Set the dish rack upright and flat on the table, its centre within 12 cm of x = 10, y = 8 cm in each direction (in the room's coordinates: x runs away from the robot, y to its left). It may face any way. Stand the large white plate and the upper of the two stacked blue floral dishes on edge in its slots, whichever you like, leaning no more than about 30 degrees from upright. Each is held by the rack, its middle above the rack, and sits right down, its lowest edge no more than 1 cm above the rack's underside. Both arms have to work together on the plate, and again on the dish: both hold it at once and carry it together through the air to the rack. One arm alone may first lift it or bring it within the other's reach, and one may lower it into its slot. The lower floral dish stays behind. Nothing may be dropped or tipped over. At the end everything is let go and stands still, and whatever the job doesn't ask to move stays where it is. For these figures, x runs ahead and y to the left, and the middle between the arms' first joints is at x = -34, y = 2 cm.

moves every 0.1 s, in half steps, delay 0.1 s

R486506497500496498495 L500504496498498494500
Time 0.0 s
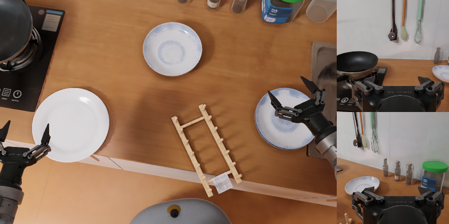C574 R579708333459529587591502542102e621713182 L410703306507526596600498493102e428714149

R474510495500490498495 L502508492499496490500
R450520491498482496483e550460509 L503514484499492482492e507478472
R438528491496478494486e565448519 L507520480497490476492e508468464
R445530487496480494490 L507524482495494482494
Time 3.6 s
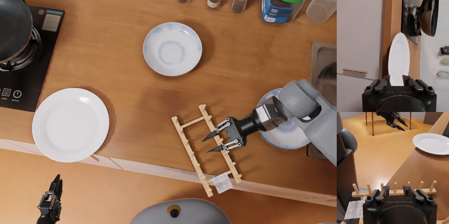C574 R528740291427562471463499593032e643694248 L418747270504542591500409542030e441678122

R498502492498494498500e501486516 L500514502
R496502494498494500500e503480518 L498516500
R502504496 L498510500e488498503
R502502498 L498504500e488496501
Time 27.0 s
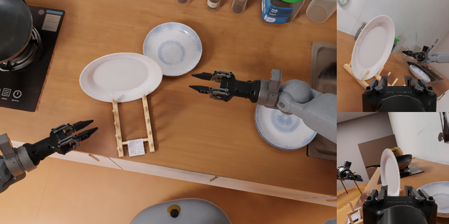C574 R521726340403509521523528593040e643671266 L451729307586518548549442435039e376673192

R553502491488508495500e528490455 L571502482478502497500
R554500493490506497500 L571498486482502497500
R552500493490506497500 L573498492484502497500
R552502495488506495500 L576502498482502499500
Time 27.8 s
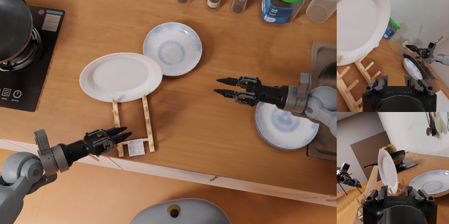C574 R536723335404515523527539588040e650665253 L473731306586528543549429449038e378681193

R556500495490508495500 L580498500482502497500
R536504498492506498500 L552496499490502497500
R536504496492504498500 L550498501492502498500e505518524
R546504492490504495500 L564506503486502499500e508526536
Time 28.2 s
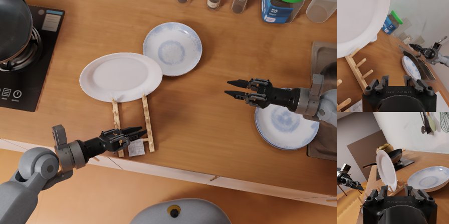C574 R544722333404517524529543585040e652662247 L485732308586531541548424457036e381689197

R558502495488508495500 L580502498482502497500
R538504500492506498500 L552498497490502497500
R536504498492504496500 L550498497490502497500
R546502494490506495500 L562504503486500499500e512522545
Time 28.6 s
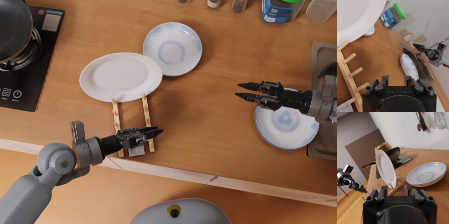C574 R551722331405520525532548582040e654659242 L496734308586535538548420464036e383695203

R558500495490508495500 L580500498484502497500e515524557
R538502498492506498500 L548500498490502499500
R538502500492506498500 L550500497490504499494
R546500496490506495500 L564504501486502499494e519522553
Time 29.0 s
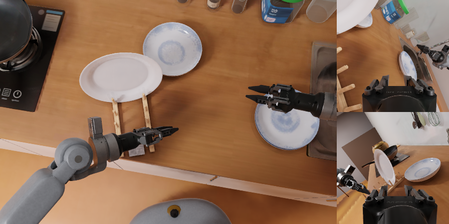C574 R560720329406523526534553578040e655656236 L510735309586538533547416473033e387700213

R560500497490508493500 L580500500482502497500e525522565
R540502500494506496500 L546504500490502499500
R540504500492506496500 L546502502490502499500
R546502494490506497500 L560506505486500499500e525514555
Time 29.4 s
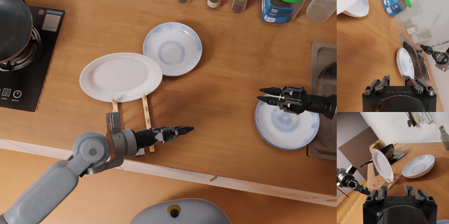C574 R568719327407526527537556574040e656654232 L521736309587541529547414482030e391704223

R560498495490508495500 L578500502484502497500e531514568
R542504500492506496500 L546506500490500499500
R540502500494506496500 L548504502490500499500
R546502494490506495500 L562506503484500499500e535512554
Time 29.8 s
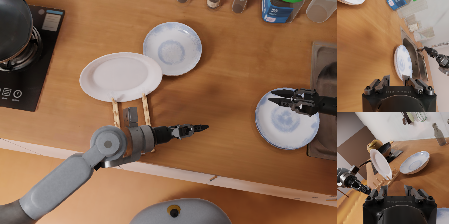C574 R574718325408528527539559570040e656653228 L531737310586543526547412489030e396707231

R560500495488508495500 L578500502484502497500e543512566
R542502500494506496500 L542504504492502502500
R540504498494506496500e498482492 L546506502490500499495
R548500494490506495500e499480490 L560506505484500499495
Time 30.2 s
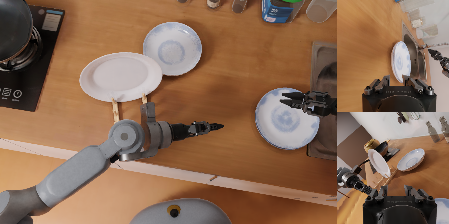C574 R583717323409531528541563566040e656650224 L544738310587545521546411498028e405710242

R561504491488506495500 L578504500482502499500e555516555
R542506496492506496500 L544504506490500499500
R544506496492506496500 L542512504492500500500
R550502493490506495500 L550518505490500499500
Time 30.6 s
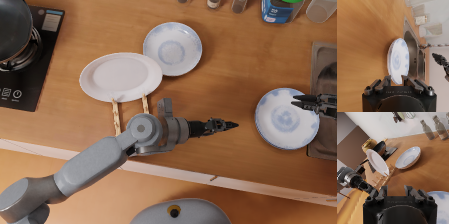C574 R589716321410533527543566562040e656648222 L553739311587546518546411505026e412712248

R558504495490508493500 L556514501490502499500
R540504498492506496500 L530510506494500500500
R530504500494504496500 L522514505
R530506498494504496500 L520520503e511498513
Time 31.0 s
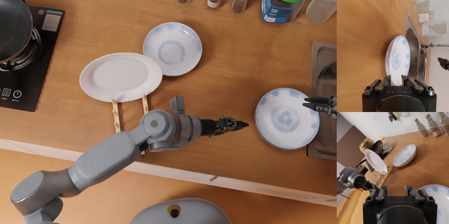C574 R597715320411536527545568557040e656647220 L562742312587547515546411509026e418714252

R532506498494504498500 L522520499e511498513
R528506499494504498500 L516516503
R524508501496504496500 L514510503
R520506501496504496500 L512510501
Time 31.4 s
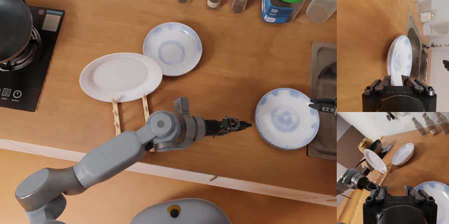C574 R600715319411537527546569555040e656646220 L564745312587547515546412509026e420714253

R520506499496504498500 L512510499
R520506499 L512512499
R522508499496504496500 L512512499
R518508501496504496500e498486500 L508506498
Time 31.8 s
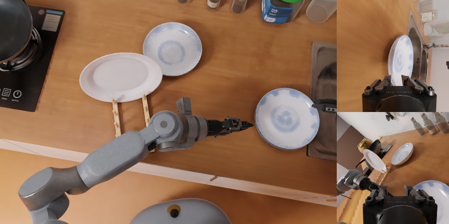C574 R603714319412538527547570554040e656646220 L566748313587547515546412509026e422715254

R512508503e498488502 L506502498e500494508
R508510500 L504500498e500494508
R508508500
R508508502
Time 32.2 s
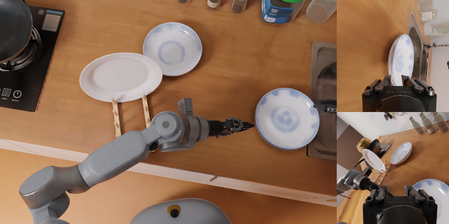C574 R603714318412538527547570553040e655645220 L567748312587547515546412509026e422714254

R508508502
R508508502
R508508502
R508508502
R506506502
R504504500
hold
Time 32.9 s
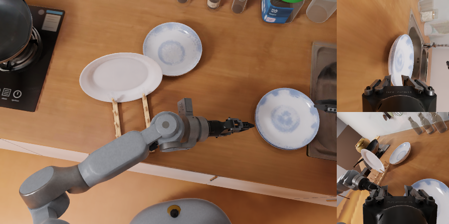C574 R604715319412539528548570553040e655645220 L567748312587546515546411509026e422714255

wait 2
L504502506
L509504511
L515504513
L515506513
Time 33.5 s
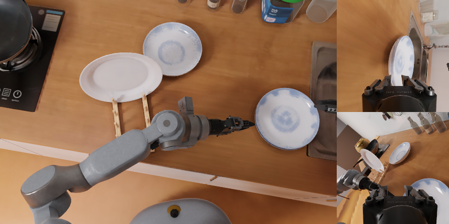C574 R604715319412539528548570553040e655645220 L568748314587546515545411509026e423715255

L511506513
L508504508
L510504505e507490514
L514504503e507490516
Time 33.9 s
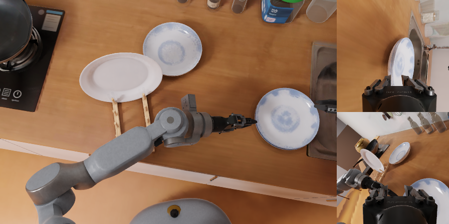C574 R604715319412539528548570553040e655644220 L570750316587546515545411509026e426714257

L514506505
L512504503
L508504502
L504500500
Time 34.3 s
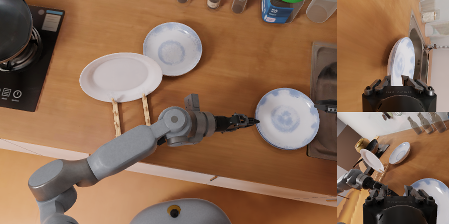C574 R604715319412539528548570553040e655644220 L572751317587546515546411509026e427714259

hold
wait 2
L506500500
L508502500
L510504501
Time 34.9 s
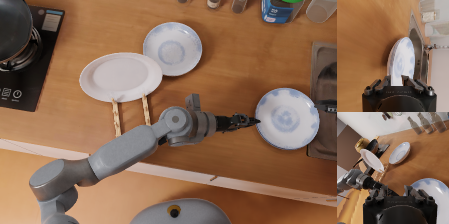C574 R604715319412539528548570553040e655644220 L573751317587546515546411509026e428714259

L510506503
L510506503
L508506502e505492512
L510506503498500504500e507488516
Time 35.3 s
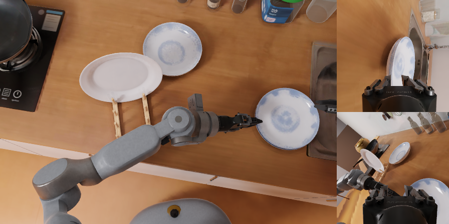C574 R604715319412539528548570553040e655644220 L575752317587546515545411509026e430714260

L510506503498500508500
L512506503497500514500
L512506501497500518500
L514508501497500520500
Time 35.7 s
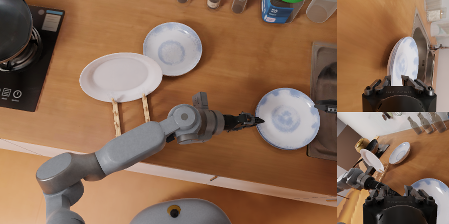C574 R604715319412539528548570553040e655644220 L577753318583555514554416511025e433711264

L514510501497500520500
L508508500497500512500
L506508500497500512500
L506512502497500516500e525478527
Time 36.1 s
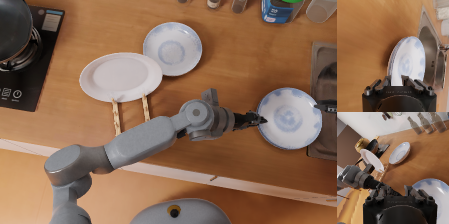C574 R604715319412539528548570553040e655644220 L579754318575564513563423513025e438708269

L502510500497500510475e513480521
L494506500500500504475
L494502500500500500484
L500494502
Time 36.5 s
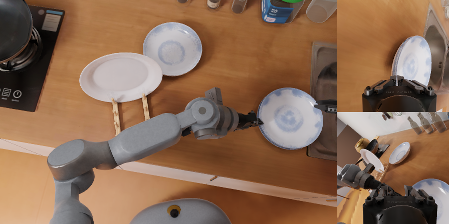C574 R604715319412539528548570553040e655644220 L578756317573567512566426513004e440706271

L500494502
L502494502
L502494502
L502494502
L502494502
L502494502
L502494502
L502496500
L502496500
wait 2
L500486500
L500478502502502500497
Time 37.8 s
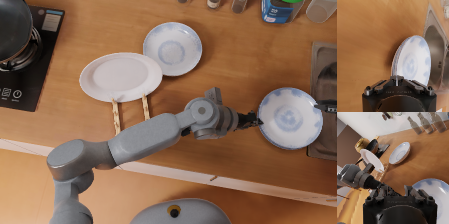C574 R604715319412539528548570553040e655644220 L578755317573567512566426513004e439705272

L500456504504502502497
L498440502506504504497
L484432505512508507497
L470434508516512509497
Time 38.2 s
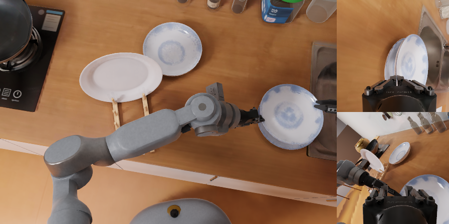C574 R604715319412539528548570553040e655644220 L576743319571569513569428506004e437700275

L453448514517514511497
L445456517519516513497e470468508
L455470512515512511497e476476505
L455470514517512511497
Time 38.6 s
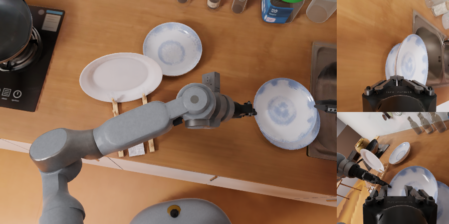C574 R604715319412539528548570553040e655644220 L567736322567573515574433493004e432693277

L447468515521516515497
L453472516517512513497
R492504504 L453472514515512511497
R484506507 L445468513519514513497
